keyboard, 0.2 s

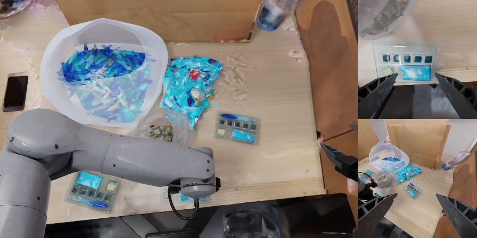R 345 518 193, -39 59 71, 87 -2 49, 82. L 44 804 122, 0 100 0, 100 0 5, 82. Camera 848, 0 91 41, 100 0 0

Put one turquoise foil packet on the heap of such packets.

L> d1
